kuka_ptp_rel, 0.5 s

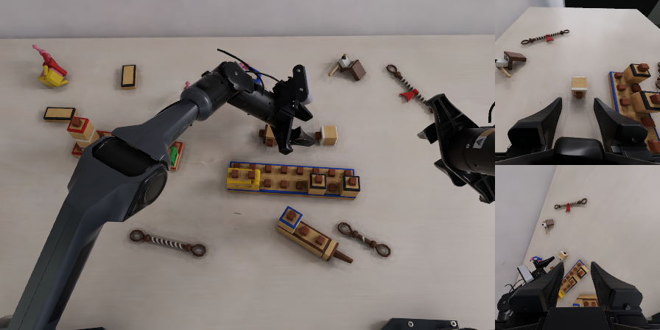R joints -5 66 -46 -1 42 62, 290 -294 194, 55 2 -84, -71 -51 -48, 47. L joints -32 153 -125 -56 54 88, 430 -128 40, -1 -75 -66, -100 2 0, 57. Camera -4 8 698, 47 -1 -88, -2 -100 0

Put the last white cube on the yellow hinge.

R: PTP_REL {A1 -0.06, A2 -0.05, A3 -0.06, A4 0.06, A5 0.12, A6 -0.08}
R: GRIP(47.5)
L: PTP_REL {A1 0.05, A2 -0.01, A3 0.19, A4 -0.14, A5 -0.06, A6 0.24}
L: GRIP(57.7)
